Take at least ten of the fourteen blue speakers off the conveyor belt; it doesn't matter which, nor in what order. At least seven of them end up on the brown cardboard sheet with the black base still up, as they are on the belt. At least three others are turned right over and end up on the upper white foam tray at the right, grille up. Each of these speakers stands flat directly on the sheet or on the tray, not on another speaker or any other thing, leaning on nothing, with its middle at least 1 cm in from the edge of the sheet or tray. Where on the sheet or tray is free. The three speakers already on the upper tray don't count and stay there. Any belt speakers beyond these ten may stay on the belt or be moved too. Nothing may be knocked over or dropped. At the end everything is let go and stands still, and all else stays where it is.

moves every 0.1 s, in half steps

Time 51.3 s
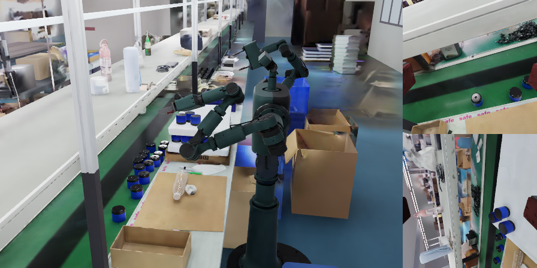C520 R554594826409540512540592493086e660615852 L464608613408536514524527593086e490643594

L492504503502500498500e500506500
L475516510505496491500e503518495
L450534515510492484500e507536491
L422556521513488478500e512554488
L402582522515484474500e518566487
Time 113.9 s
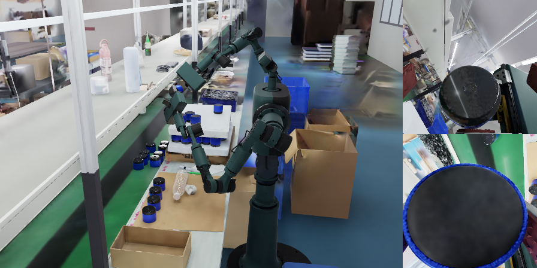C520 R468618737428568483566557452059e575549792 L460616726472452583547417468084e516692617

hold
hold
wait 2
R496520529510502497490e492502503
R486568605537504489490e475508510
R488622702568506478490e456516518
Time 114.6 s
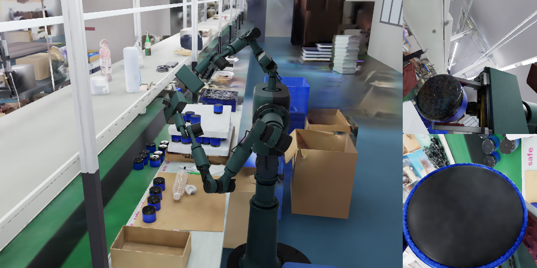C520 R466628754433574498569562463059e571551794 L460615726472452583547417469084e516692617

R510650775592504465490e441524526
R544650819606500449490e430534534
R579622822605498439490e428540536
R603584793598494432490e434542535
R606548742583492432490e442542532
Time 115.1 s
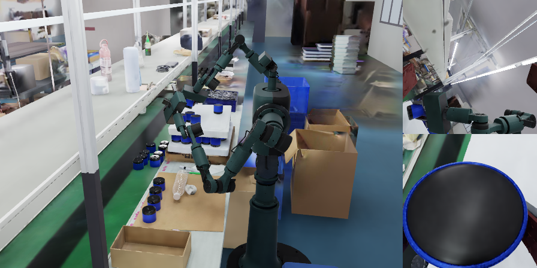C520 R484659835471566569595526515059e554560802 L460615726472452583547417469084e516692617

R587520674563494443490e457536526
R552506598537496465490e474522516
R519502534512498488490e493508505
R503500506
hold
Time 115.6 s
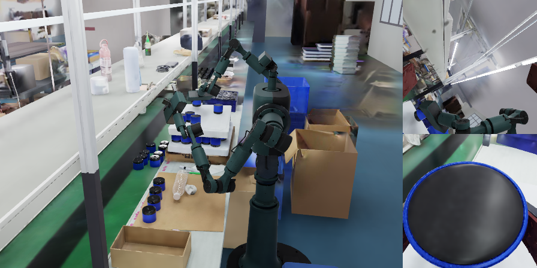C520 R494661854482553583598500521059e549564805 L460615726472452583547417469084e516692617

hold
hold
R500512500
R500524500
R500518500
R500510500
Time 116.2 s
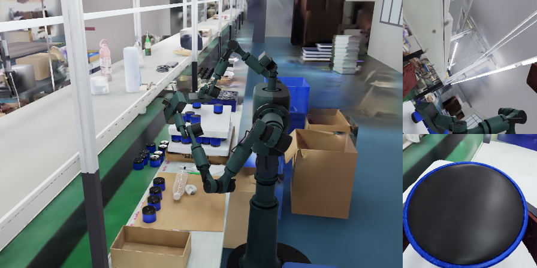C520 R494665853482553583598500521059e547566805 L460615726472452583547417469084e516692617

R500510500
R500506500500500500519
R500500500500500500519
R500500500500500500508
hold
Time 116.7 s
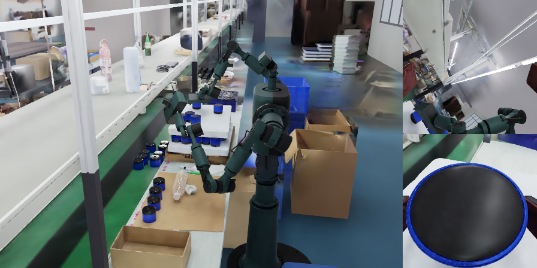C520 R494665853482553583598500521076e546566805 L460615726472452583547417469084e516692617

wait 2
R500488500
R500476500
R500472500
R500472500
R500472500
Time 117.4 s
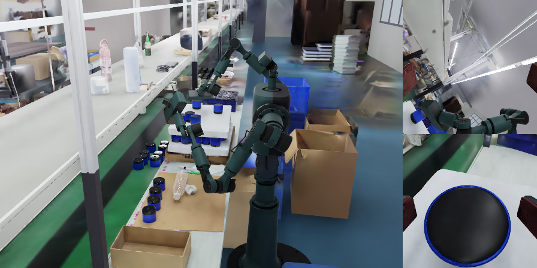C520 R494659853482553583598500522076e550563805 L460615726472452583547417469084e516692617

R500472500
R500472500
R500482500
R500496500
hold
